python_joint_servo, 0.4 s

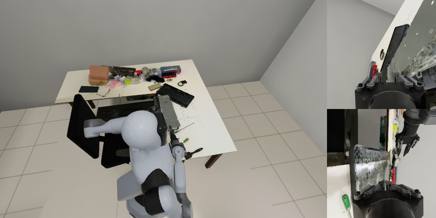R joints -41 78 -44 107 -69 10 -29, 212 335 112, 6 95 -29, -3 29 96, 5. L joints 138 -80 -59 -128 20 14 -28, 156 565 135, 70 67 -25, 7 -41 -91, 27. Camera 6 -276 1192, 15 60 -79, 97 -24 0
right.servo_j([-0.722, 1.355, -0.771, 1.862, -1.197, 0.181, -0.506])
right.gripper.move(0.005)
left.servo_j([2.407, -1.404, -1.028, -2.226, 0.349, 0.244, -0.487])
left.gripper.move(0.027)

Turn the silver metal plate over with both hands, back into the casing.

right.servo_j([-0.706, 1.355, -0.778, 1.881, -1.187, 0.167, -0.492])
right.gripper.move(0.000)
left.servo_j([2.384, -1.338, -0.893, -2.203, 0.403, 0.352, -0.646])
